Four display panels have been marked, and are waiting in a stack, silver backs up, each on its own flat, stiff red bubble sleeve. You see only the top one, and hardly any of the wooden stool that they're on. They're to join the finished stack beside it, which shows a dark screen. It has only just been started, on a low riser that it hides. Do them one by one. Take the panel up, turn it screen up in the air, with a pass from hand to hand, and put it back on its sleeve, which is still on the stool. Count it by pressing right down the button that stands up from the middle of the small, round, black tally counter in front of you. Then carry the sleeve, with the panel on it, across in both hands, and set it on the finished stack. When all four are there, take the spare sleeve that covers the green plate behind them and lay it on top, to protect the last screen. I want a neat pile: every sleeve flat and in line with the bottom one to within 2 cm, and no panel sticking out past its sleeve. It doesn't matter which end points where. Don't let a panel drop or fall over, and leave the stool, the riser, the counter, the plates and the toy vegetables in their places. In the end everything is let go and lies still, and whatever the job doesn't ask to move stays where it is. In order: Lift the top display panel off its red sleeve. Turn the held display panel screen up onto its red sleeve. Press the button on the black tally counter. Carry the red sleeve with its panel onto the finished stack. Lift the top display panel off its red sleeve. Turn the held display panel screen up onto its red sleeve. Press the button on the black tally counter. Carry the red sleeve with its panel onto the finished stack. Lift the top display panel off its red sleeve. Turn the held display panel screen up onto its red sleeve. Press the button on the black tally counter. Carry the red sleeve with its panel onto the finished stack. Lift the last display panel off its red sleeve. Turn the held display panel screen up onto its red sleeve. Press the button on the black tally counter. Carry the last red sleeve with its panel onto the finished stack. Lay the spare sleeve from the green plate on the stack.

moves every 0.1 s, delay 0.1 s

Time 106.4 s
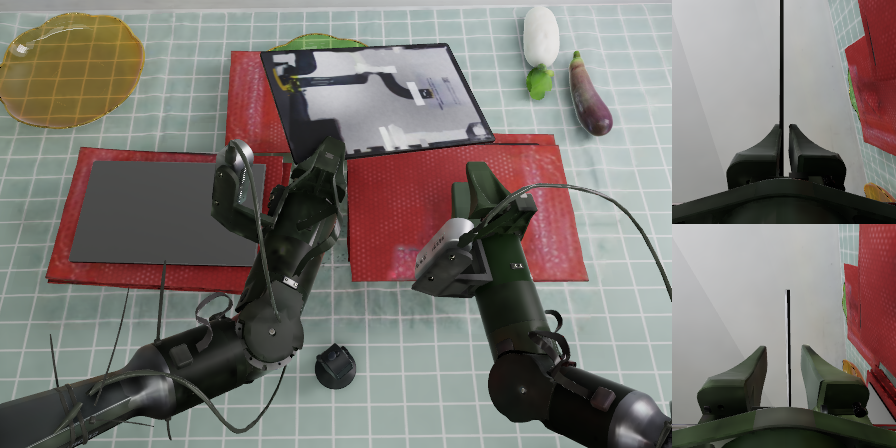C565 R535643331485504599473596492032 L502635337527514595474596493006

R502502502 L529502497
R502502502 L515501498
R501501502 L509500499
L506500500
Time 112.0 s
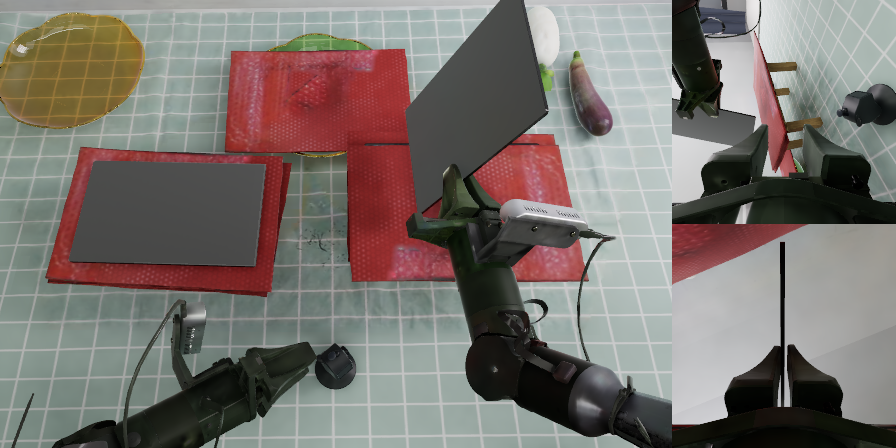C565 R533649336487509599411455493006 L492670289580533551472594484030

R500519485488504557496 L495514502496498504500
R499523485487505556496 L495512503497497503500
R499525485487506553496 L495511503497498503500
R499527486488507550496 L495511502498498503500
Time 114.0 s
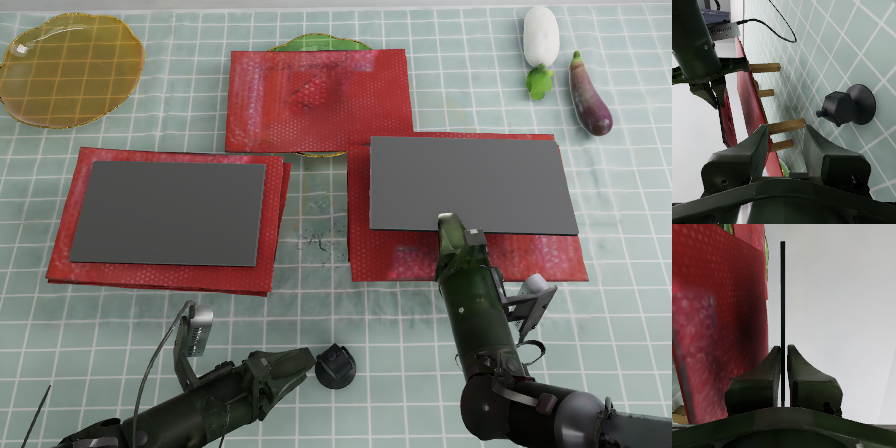C565 R533661328487519597500402519006 L492674289578538550468593480030

R500504500
R500508499
R500515499500499500496
R500520498500498501496
R499519499
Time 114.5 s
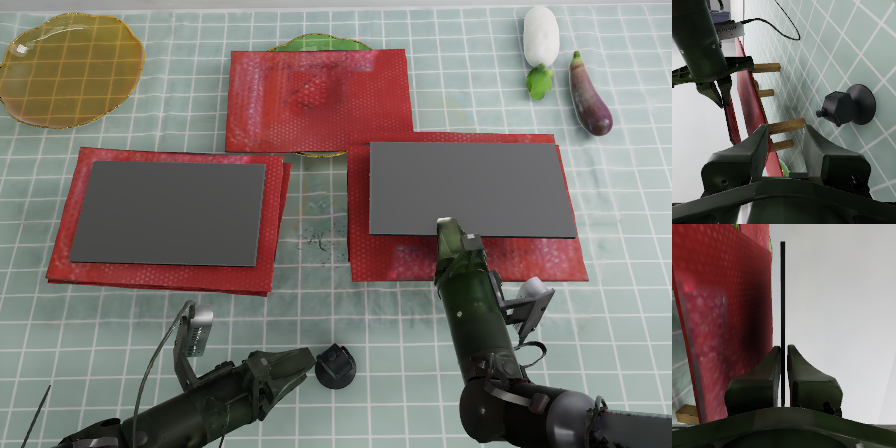C565 R533665327486519597498402519006 L492674289578538550468593480030

R500515499
R500508500498500502523
R501503501495501502523
R501505501486501502516
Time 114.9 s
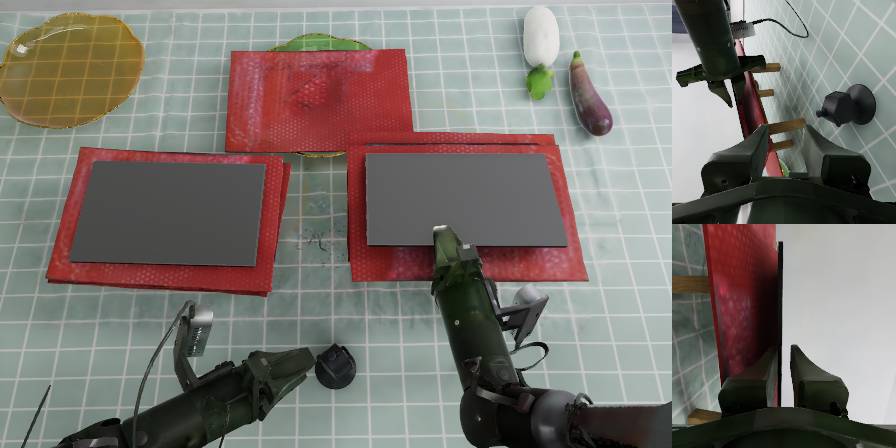C565 R532669327484519597498402519019 L492674289578538550468593480030

R501506502478501502500
R501509501473501503500
R501511500473501503500
R501510495479501503500
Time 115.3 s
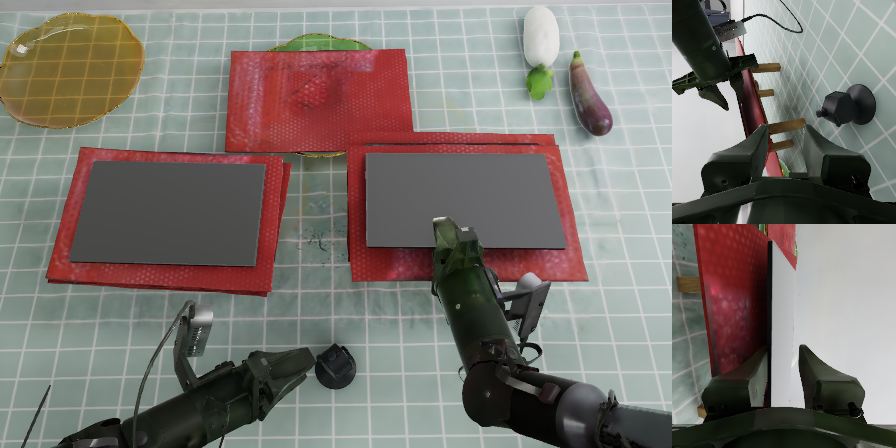C565 R532669328484536592497407536027 L492674289578538550468593480030

R500507492486501504500
R500505487492500504500 L503501502
R499503483494500505500 L506503504
R499500479496499505500 L515506510
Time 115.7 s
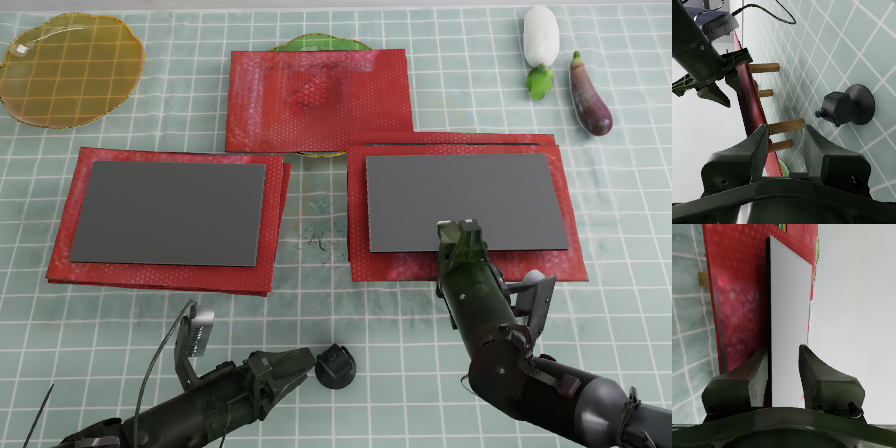C565 R534670326486547587498412547027 L492675289578539550467592479030

R500498476496499504500 L524507516
R505495479500497504500 L529507519
R508492482503495505500 L530508520
R513495486507492506505 L523511515501500497500
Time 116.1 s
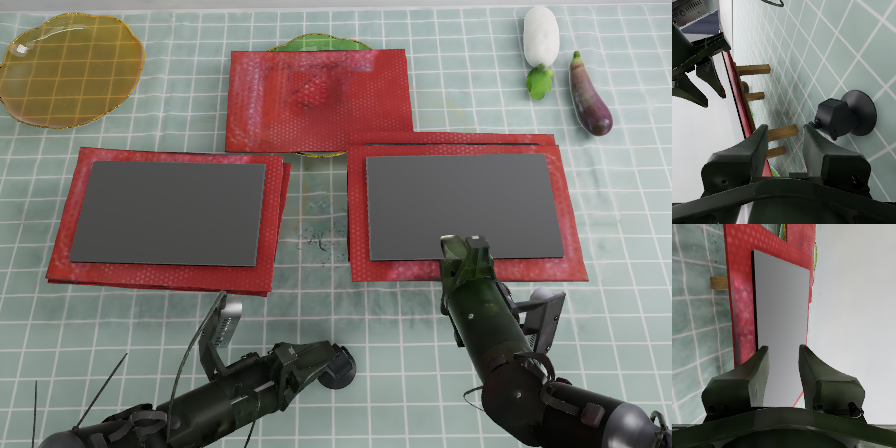C565 R535667320483545587498411546027 L498681293577542549465591478030

R514496489510489508505 L516514511
R517496490510488509506 L510515506
R519497490508487510500 L507515503
R521500488505488507505 L503515501
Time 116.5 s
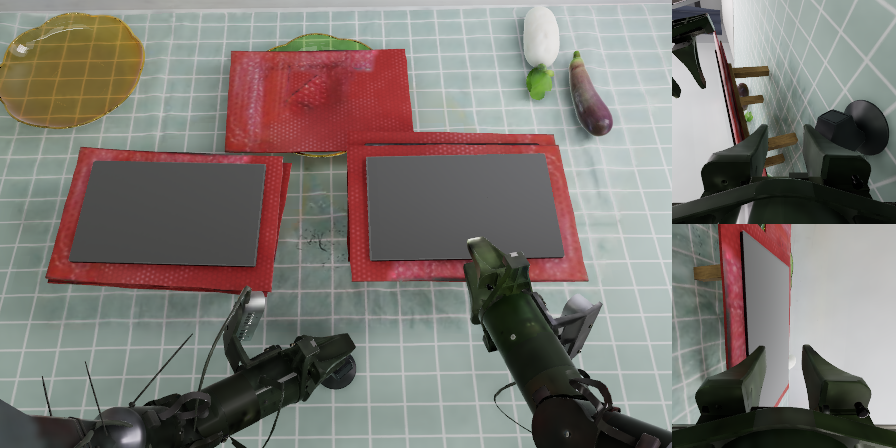C565 R541663318472530591500405531034 L503686296578539550467592479030

R523503487502490505500 L500514500
R520507487498493501500 L497513498498499503500
R519510489496496499500 L496512497497500504500
R513512492494499498500 L495504497497500505500
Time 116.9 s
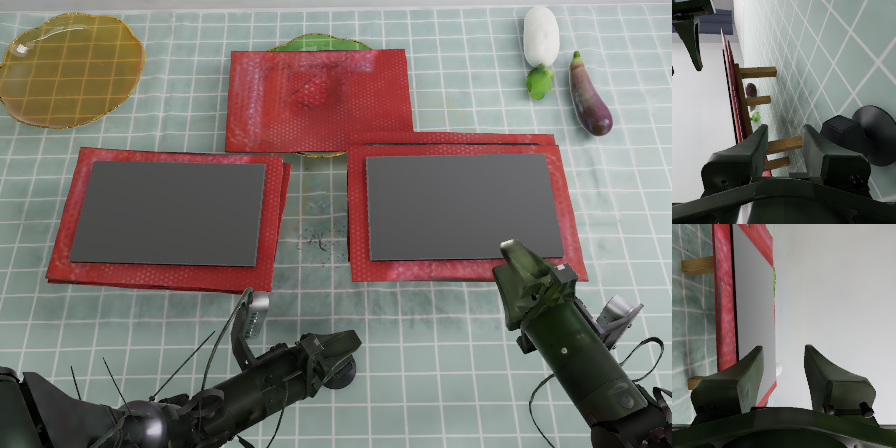C565 R549660315461520590501403522038 L505686297579534551472594482030

R509512495494501499500 L495494497497500505500
R507511498494502500500 L498478497498498502500
R507510499494503501500 L501463499500496498500
R507510499494503501500 L515454506503489492500
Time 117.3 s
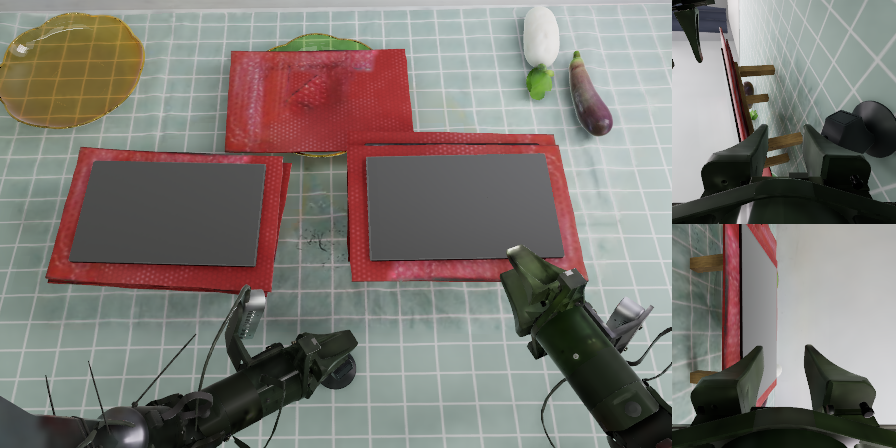C565 R550661314459521589499403523038 L503683297578537551469593480030

R507509499495504501500 L527449512505483487500
R506508500495503501500 L541461520505475488500
R504505500497502500500 L548474527503469490500
R502502500 L547495529499464495500
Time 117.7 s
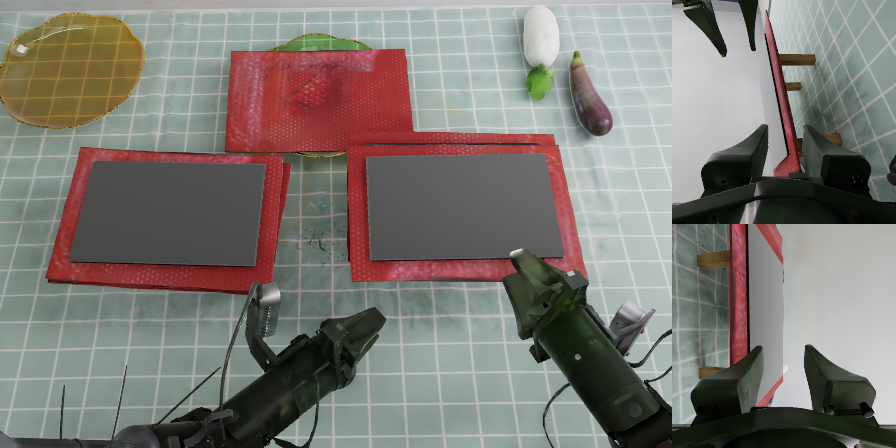C565 R551663314461525589500404527038 L514670301569526567483597480030

L542509527496461498500
L529517521493464500500
L519521516491467501500
L509515509492477501500
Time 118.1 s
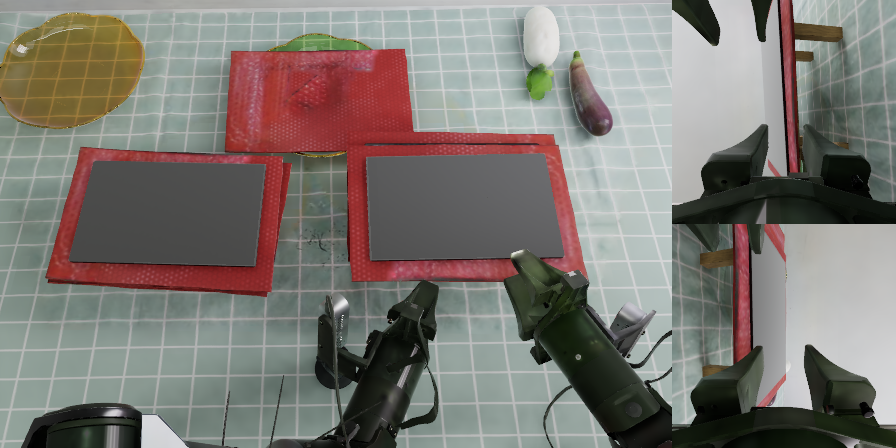C565 R552663313461526589500404528038 L528674310537527589495596472030

L504509504495486500500
L502502501497495500500
L503497499
L504496499
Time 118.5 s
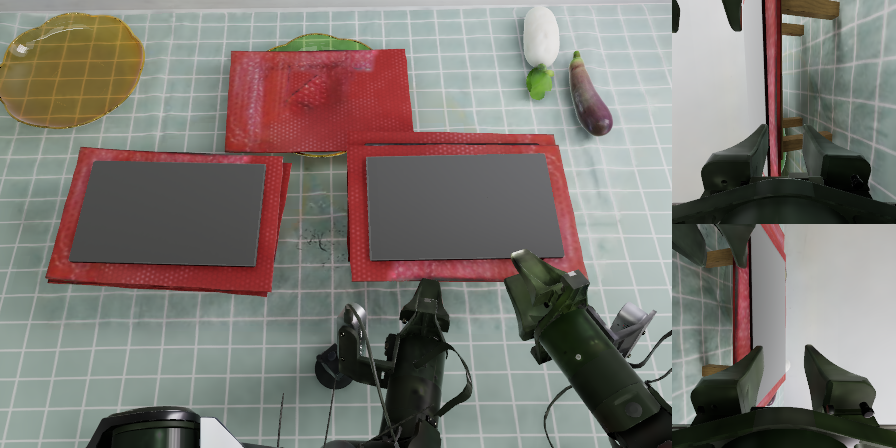C565 R552663314462525589500404527038 L528678312521533592498594466030

L505495499
L505495499
L504495499
L503497499
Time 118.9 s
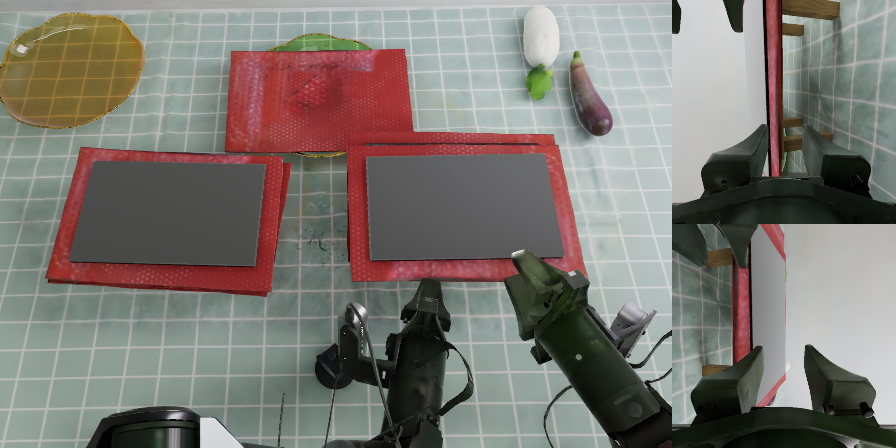C565 R552663314462525589500404527038 L528678312520533592498594466030

L503498499
L502498499
L502498499
L502499499
L501499499
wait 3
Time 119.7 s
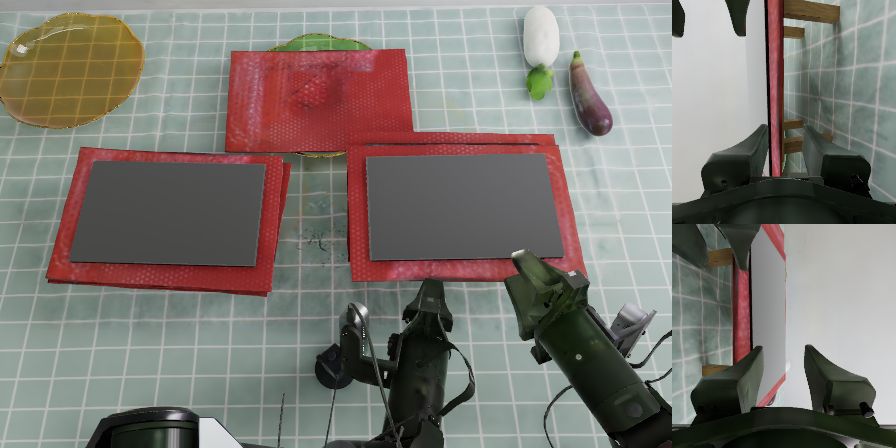C565 R552663314462525589500404527038 L529677311521533592499594466030

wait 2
L500500502
L501501504
L501501511
L502502517
L502503522
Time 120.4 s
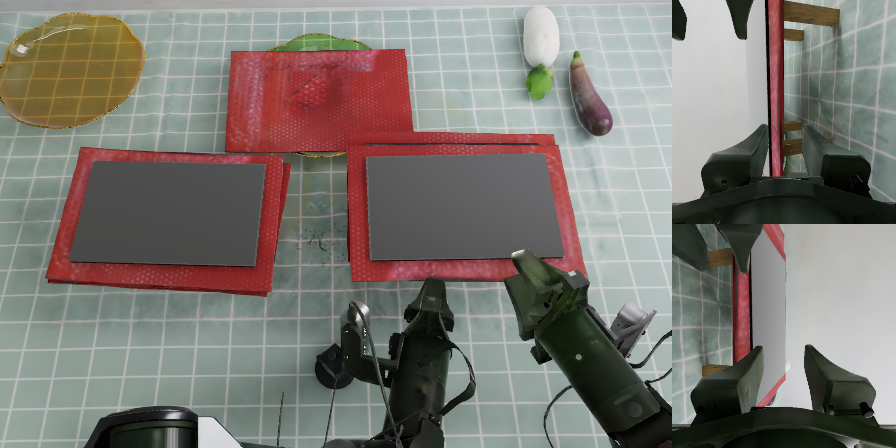C565 R552663314462525589500404527038 L530677312522534591499594466030

L502504524501499500500
L502507521
L502507517
L501502511
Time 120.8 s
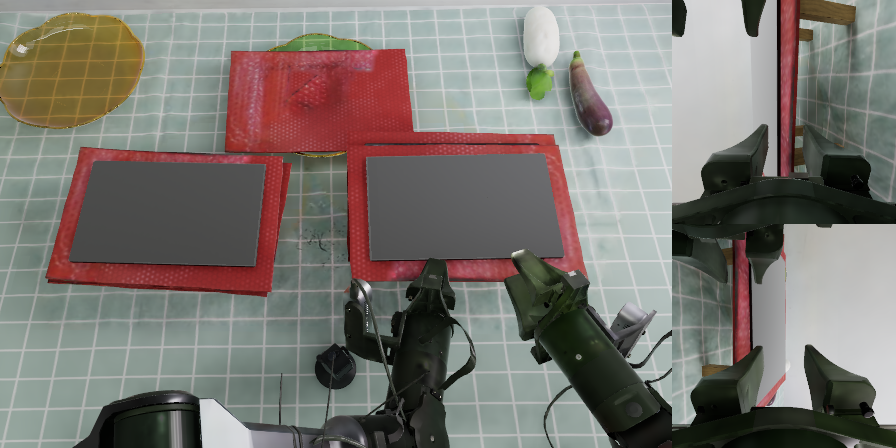C565 R552663314462525589500404527038 L530677318522533592500594466030

L500497506502499501500
L499487504503499501495
L498478504504499501495
L497471505505499501494
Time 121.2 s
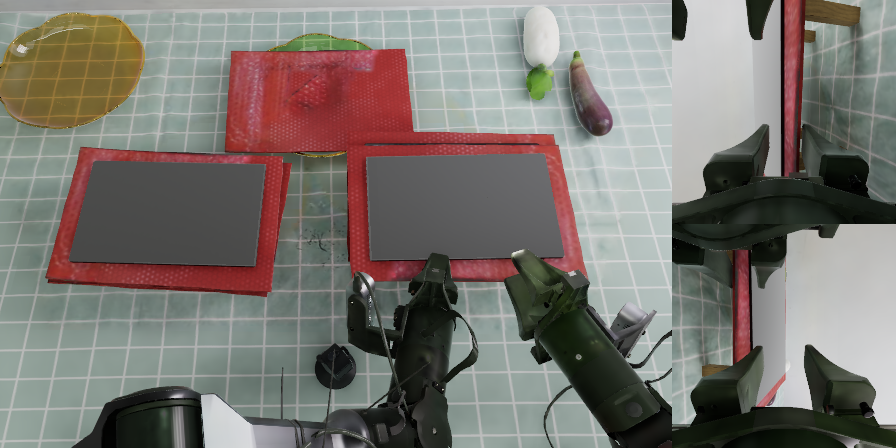C565 R552663314462525589500404527038 L531676319523532592499594467027

L496466506506498500500
L496471507505497499500
L495478506504497499500
L495486505503497499477
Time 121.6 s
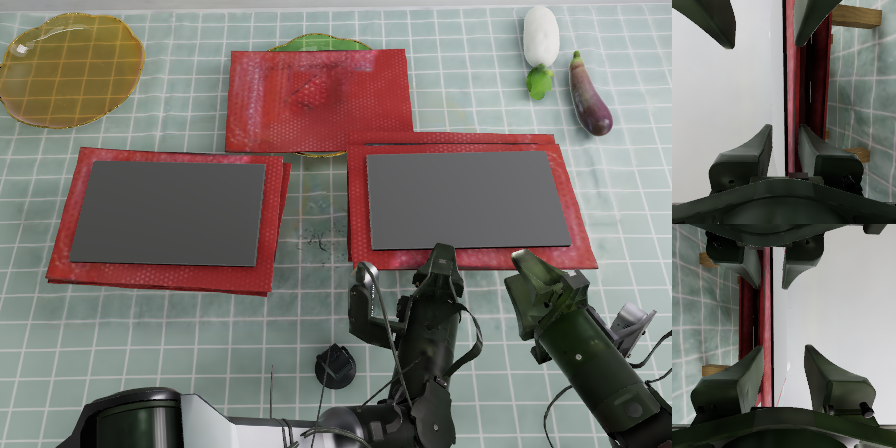C565 R552663314462525589500404527038 L532668320524529593498596471023

L495491504502497499477
R498501505 L495492504502497499491
R496502509 L495494504502497500500
R493500515 L495493505502497500500
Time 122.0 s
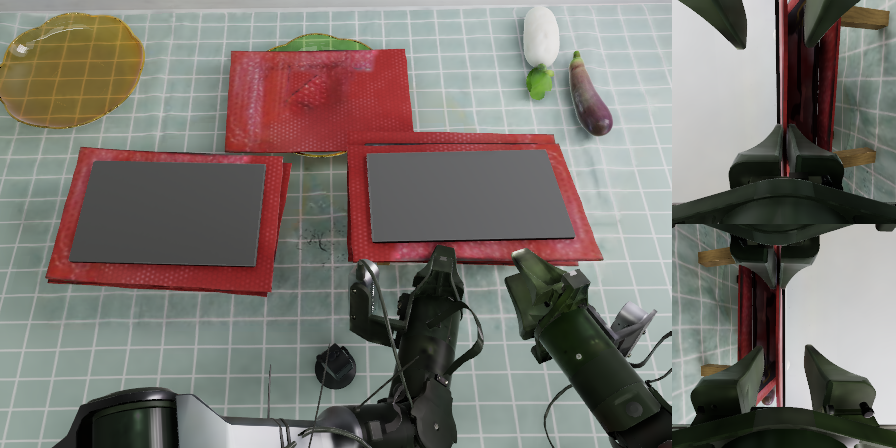C565 R552663314462525589500404527038 L532667320524528593498596471004

R491501520 L495492505502497500500
R492500518 L495492504502497500497
R493499514 L495493504
R495499508502500501462 L495494503
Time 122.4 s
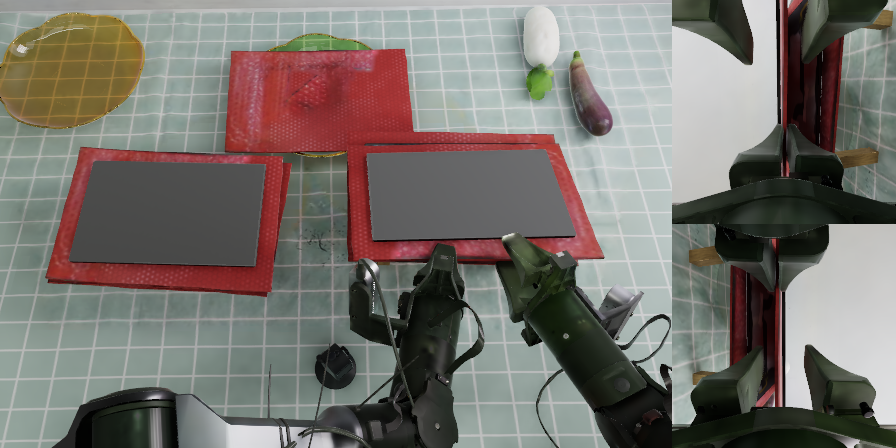C565 R550664319462526589500404528038 L532666320524527593499596472003

R497499504501500501462 L495494503
R499499502501500501477 L495494503
L496497503
L496498502
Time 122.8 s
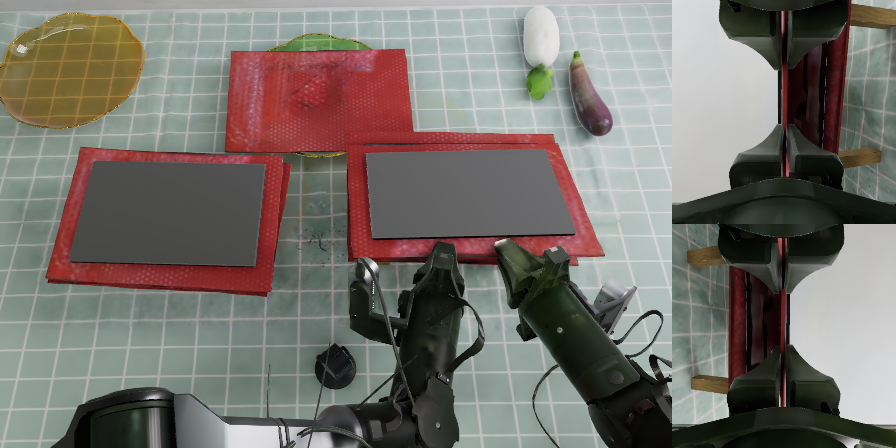C565 R549665321462526589500404528003 L532665320523527593499596472003

L497498502
L497498502
L497498502
L498498502
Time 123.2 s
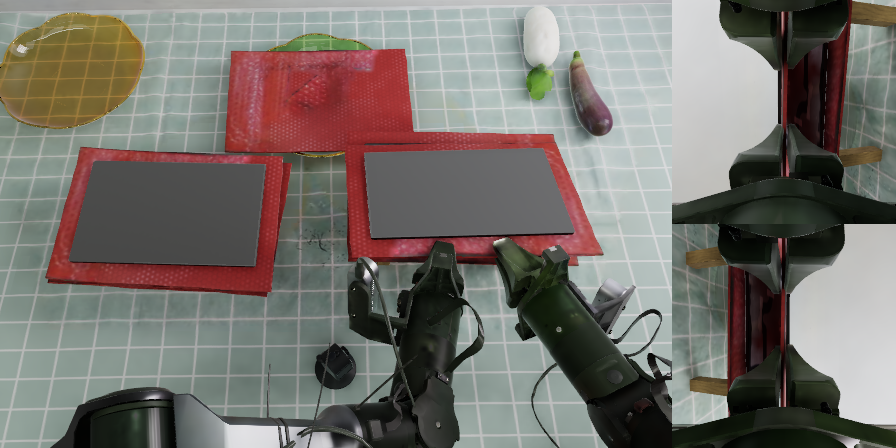C565 R549665321462525589500404527003 L531665321522527594499596473003

R500497500 L498496502
R500494501 L499493502
R500488501 L499488503
R501483502 L499484503
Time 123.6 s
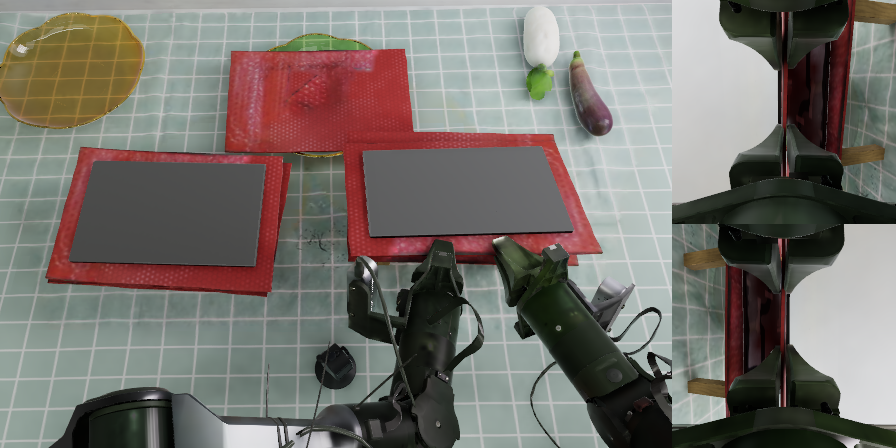C565 R548664321461525589500404527003 L531664321522527594499596473003

R501484501 L500485502
R502487501 L500488502
R502493500 L501493501
R502497500 L502497501
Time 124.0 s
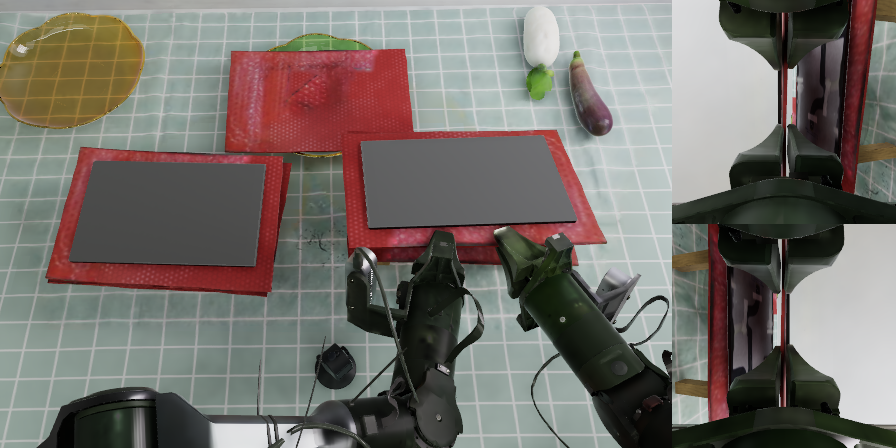C565 R548659322461525589500404527003 L531659321521526594499596473003

R503498499 L502499501
R503499499 L502500501
R502499499 L502500501
R503499499
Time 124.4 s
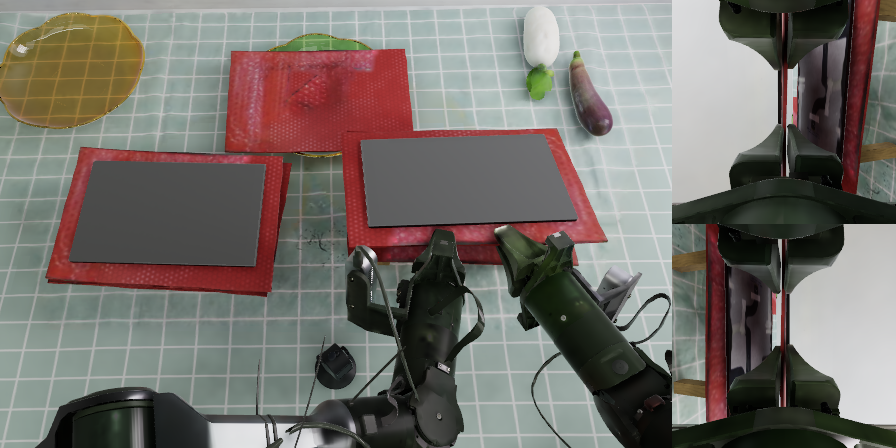C565 R548658322461525589500404527003 L531659321521526594499596473003

R502500499
R501500500
hold
hold
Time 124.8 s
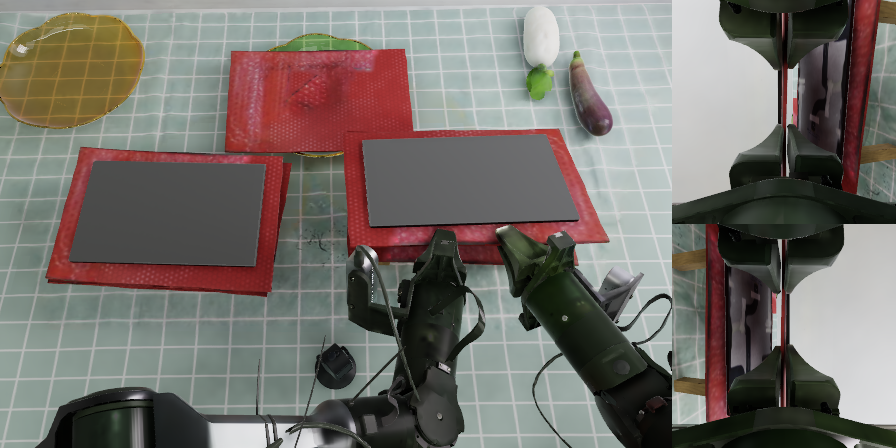C565 R548658322461525589500404527003 L531658321521526594499596473003

R499499500 L498500501
R497498500 L496499501
R489495501501500500498 L488496502
R482492503 L480494503
R469491504503501500498 L467493505502501500497
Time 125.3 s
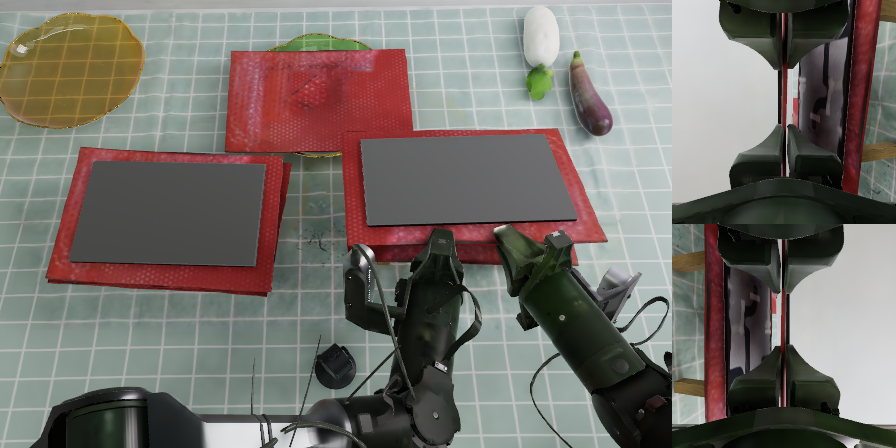C565 R546657322462525589500404527003 L529658321522526594499596473003

R460491506503502500498 L457493507
R447492507504503500498 L444494508503502500497
R437493507504504500498 L434495509504502500497
R424496507505503499498 L421498509504502500497
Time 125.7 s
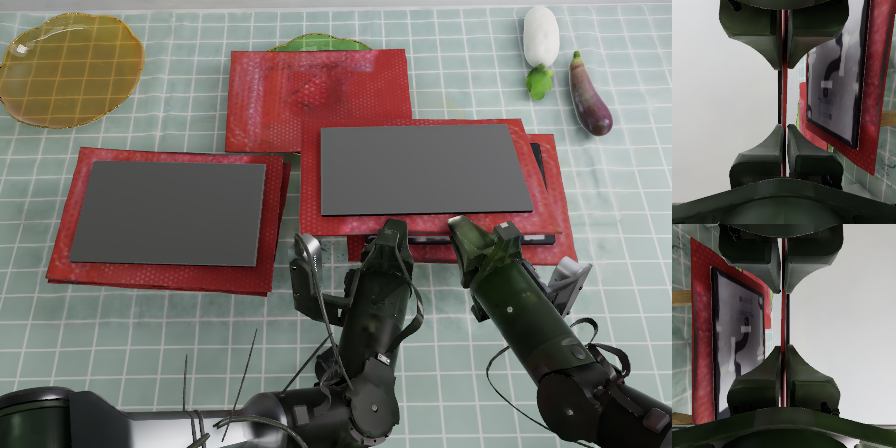C565 R531655324461523589501403525003 L514655324522524594499597475003

R416499507505503499498 L414501509504502500497
R409503506505503499498 L407505509505501500497
R406506504506503499498 L404508507505501499497
R407510502506503499498 L405512505505501499497
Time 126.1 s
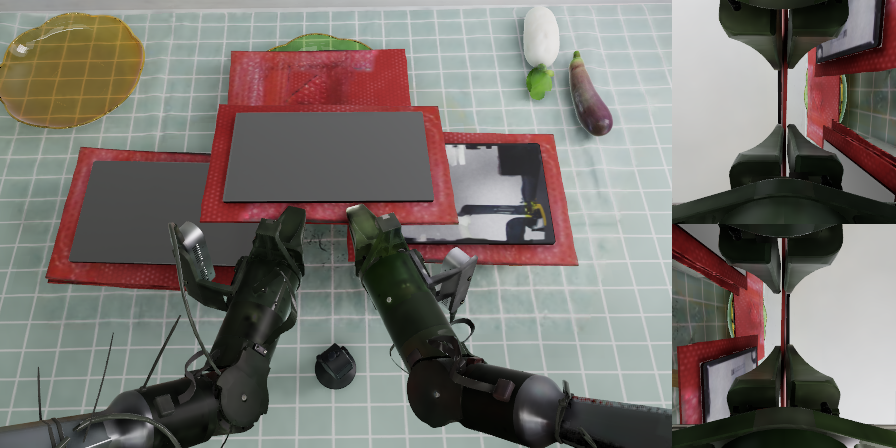C565 R502655327463519591501402521003 L485655327524520595498598480003

R410512500506503500498 L414512504505502499497
R444509498504503499498 L441509501503501499497
R451510496504503499498 L452509500503502499497
R472506496503502498498 L470505499502502499497
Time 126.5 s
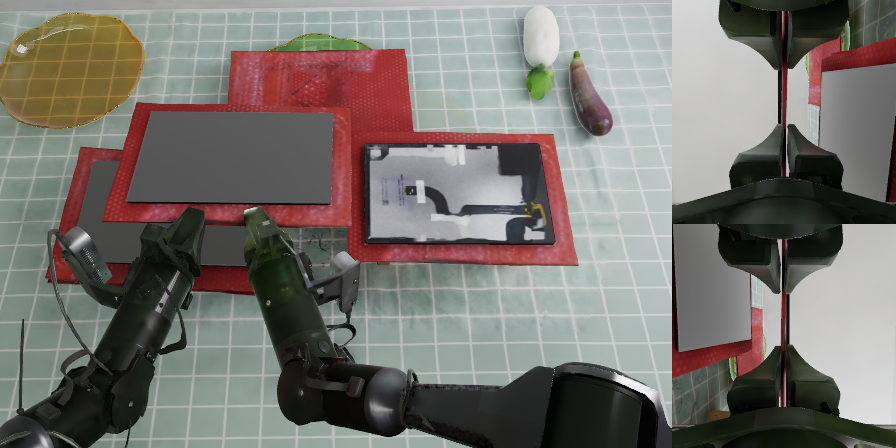C565 R475659329464516592501402517003 L458659329525517595498599483003

R461509495504502499498 L461508499503502499497
R474506495504502498498 L472505499502501498497
R471508495504502498498 L469508498502501498497
R470511495503502498498 L467512498502501498497
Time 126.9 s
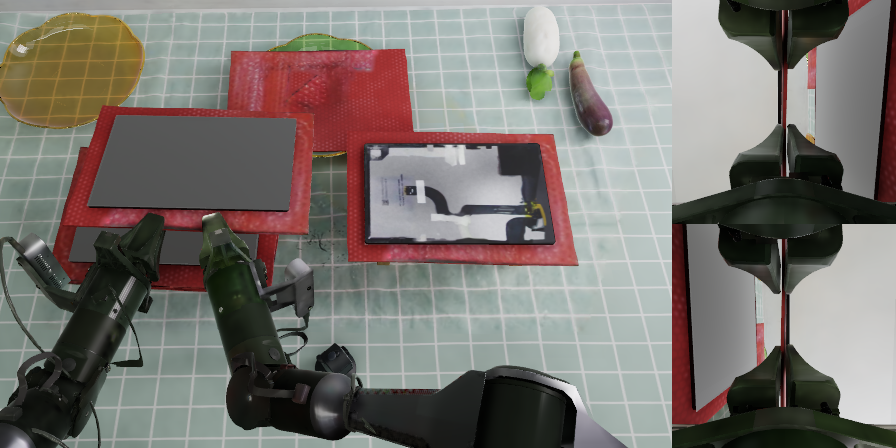C565 R463662328465514593502401515003 L446662329526515595497599485003

R472511495503502498498 L470512498502501497497
R480510495503502498498 L478509498501501498497
R491505496503502498498 L489504500501501498528
R496502496502501498498 L495501501501500497528
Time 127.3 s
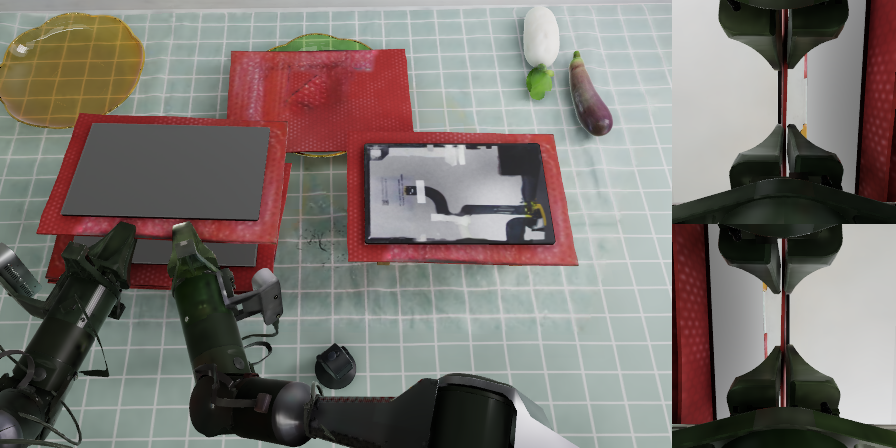C565 R454666327465513593502401514003 L437665328527513595497599487007

R499499497503501498498 L498502500500499497519
R499494497504501498498 L498505499498498498500
R499494497504501498498 L497506492497495499500
R500494497504501498498 L497506485497492499500
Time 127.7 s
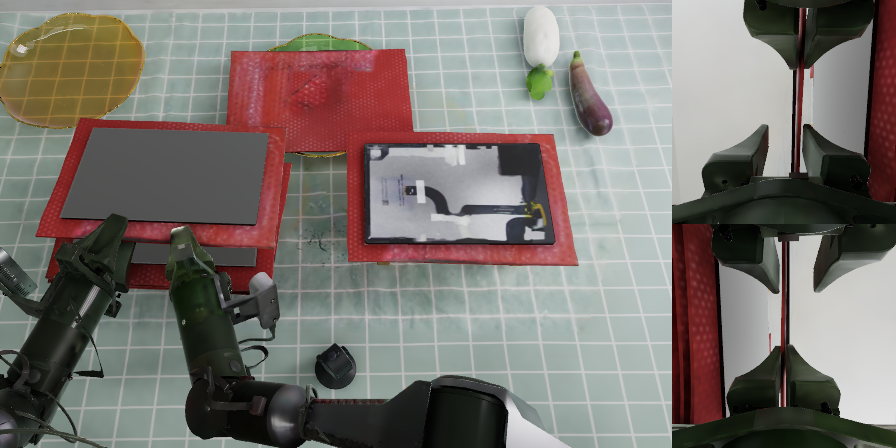C565 R453667327466514593502401516003 L436664328528510596498599490030

R500494498504500498498 L497506482497490499500
R501495498504501497498 L497506482496490499500
R501495499504501498498 L496507488496492499500
R501496500503501498498 L496508493496495498500
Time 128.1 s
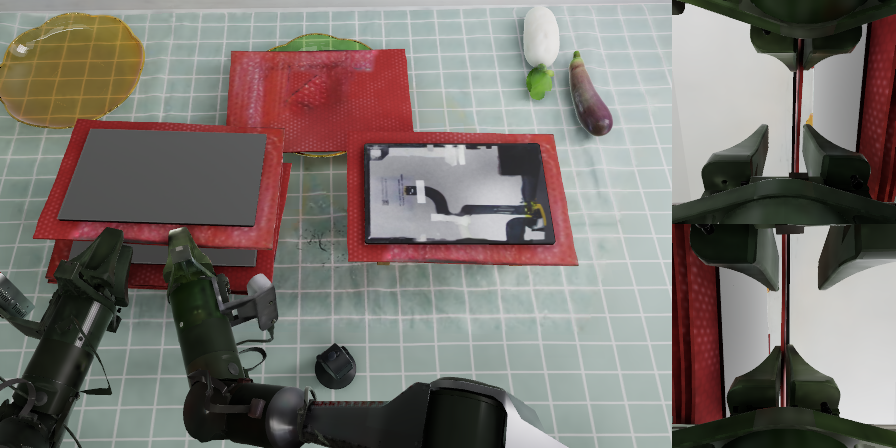C565 R453667326466513593502401515003 L436662323520510598498600490030

R501497500 L497509496496497498500
R500495500 L499511497496498498500
R500495500 L499511498495498498500
R499496499 L498511498495498498500
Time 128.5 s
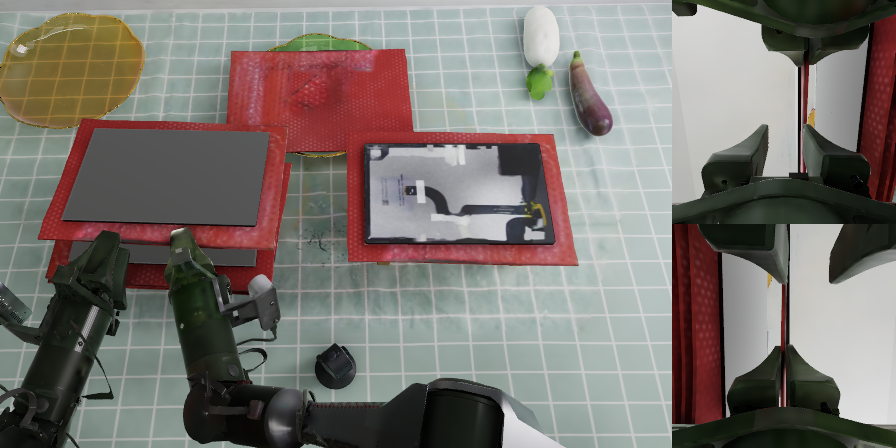C565 R453667326467513594499401513003 L435662322518509598498600491030

R499496499 L498511498495498498500
R499496500 L499509499496498498500
R500497500 L499506499498499498500
R500497500 L499503500
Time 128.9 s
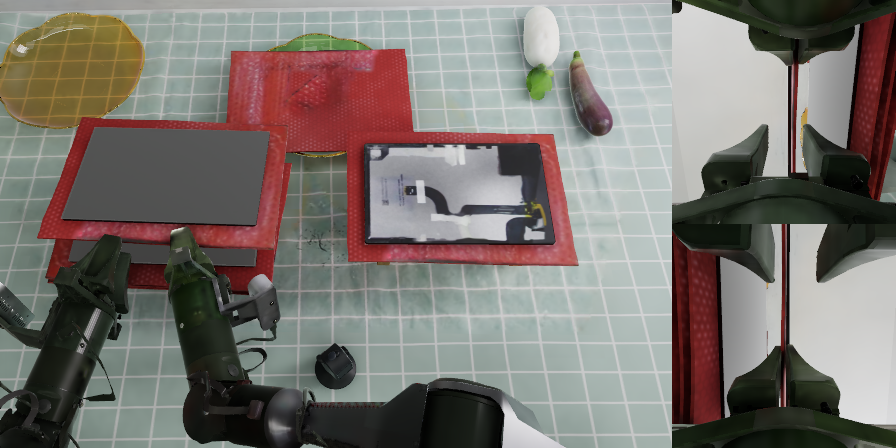C565 R453667326467512594500401513003 L435664321516512598499599488030

R500498500
hold
hold
hold
hold
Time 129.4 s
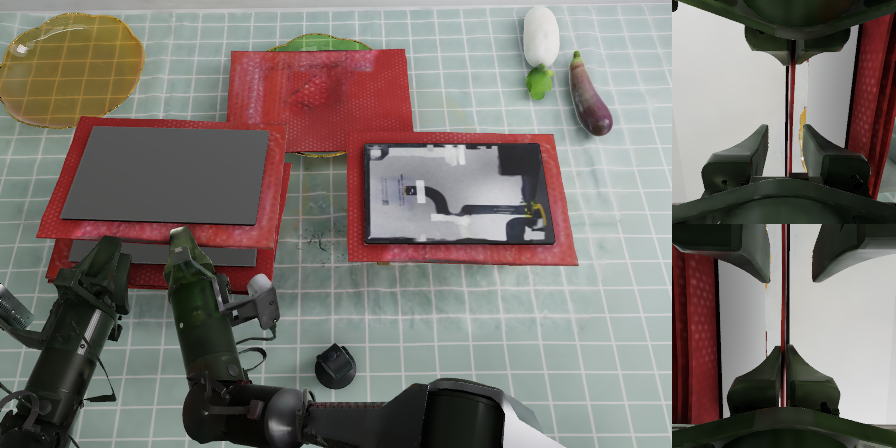C565 R453666326467512594500401513003 L435664321516512598500599488030

hold
hold
hold
hold
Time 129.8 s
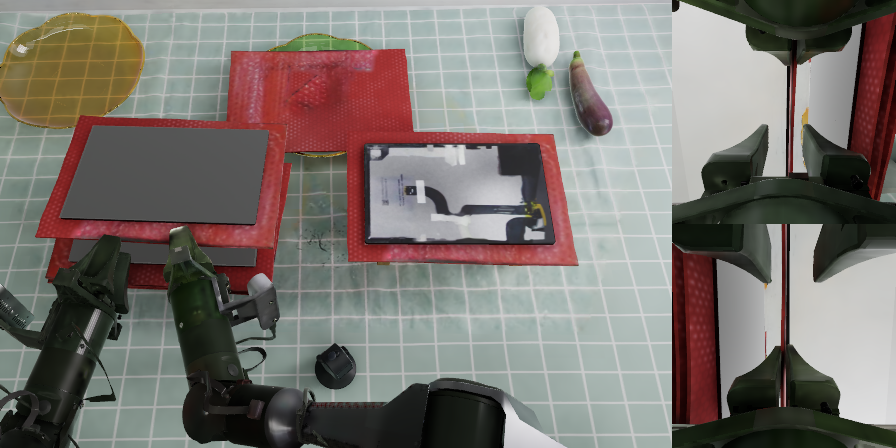C565 R453666326467512594500401513003 L435664321516511598500599489030

R499500499 L500494500500499500500
R499500497 L500486501500498500500
R498500491498501500498 L498473504500495500500
R497500485496502500498 L496457508502492499500
R497506482495503500498 L494459508502492498500
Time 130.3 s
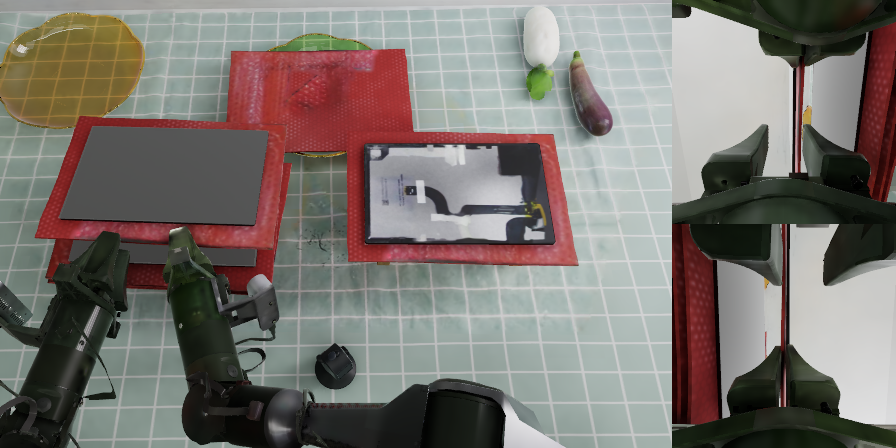C565 R453666325467512594500401513003 L435660322514512598498599488030

R498513482494503500498 L494467506502493498500
R500517489495503500498 L497481503501496499500
R501520496497503499498 L499488501
R501519499496501499525 L500492500
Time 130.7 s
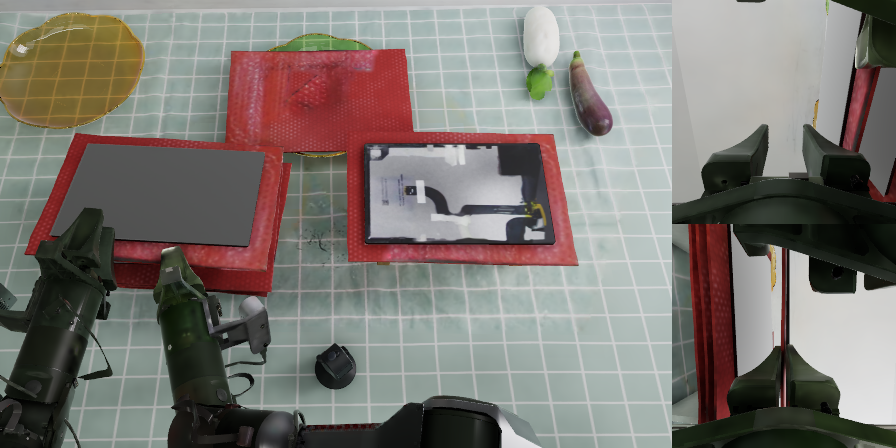C565 R451667319468516593502401517003 L434652324507511599500599489030

R502516501495500500525 L501492500
R501516502488496502517 L501492500
R500519502482492503500 L501492500
R499524502477488504500 L501493500
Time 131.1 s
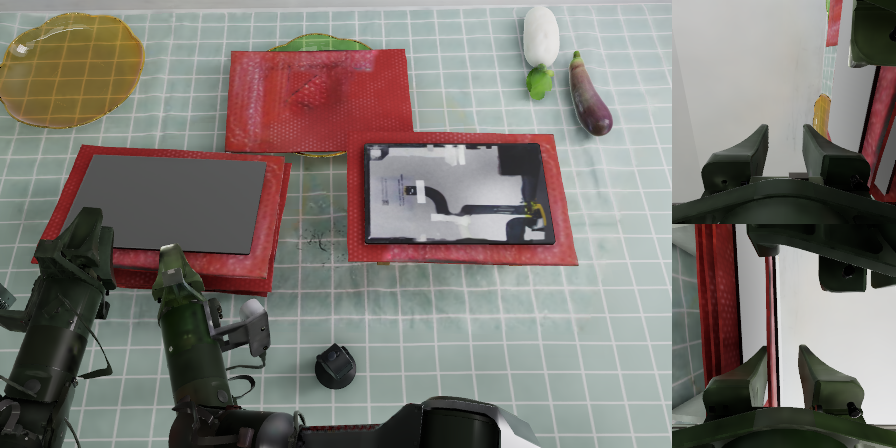C565 R451668319466518592504402521027 L434651324507511599500599489030

R499527501474487504500 L501496500
R499527498478489503500
R500525496483492501500
R499522491488496500500
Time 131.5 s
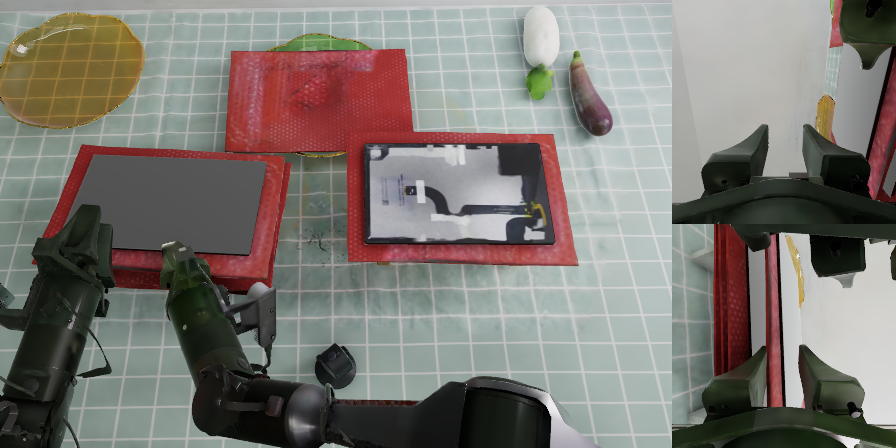C565 R451670320454533582506409540027 L434650324507510599500599490030

R498520486491498499500
R496517481493499499500
R496513477494499498500
R498500477497495496500
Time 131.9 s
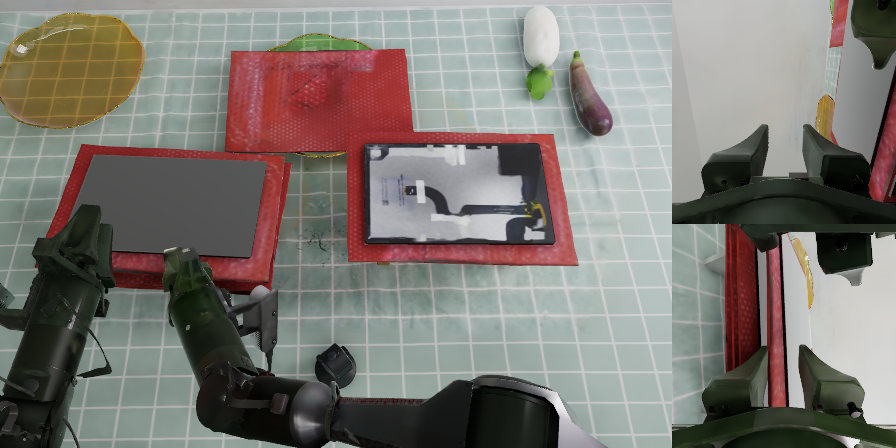C565 R451671318453537580506411545027 L434650324507510599500599490030

R502488480499491495500
R516480493505482488505 L505498506498501505500
R525480501508473481505 L509497512496503510500
R541489515513468473506 L522497520492508521509
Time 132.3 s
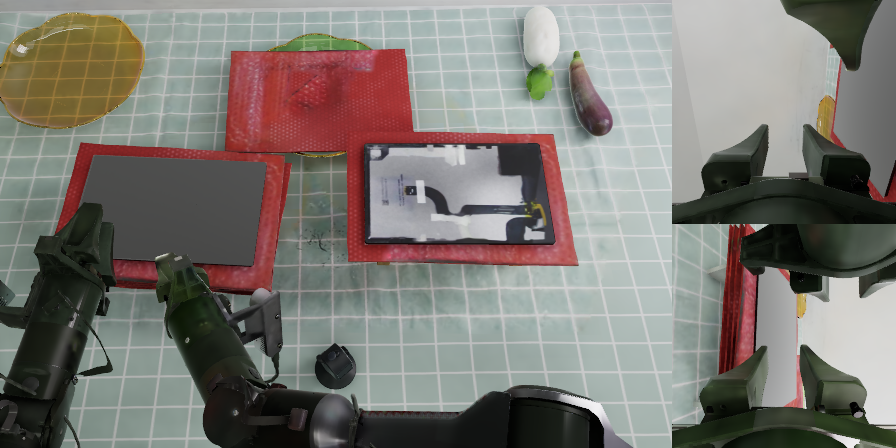C565 R453661313446536577497409541030 L435648325508510599497599490030

R552495522515466469500 L532500525488513530509
R563502528516469468505 L546506527485519537511
R569507530516472468500 L554510527484523538507
R572513531515475470505 L563513525485528537509
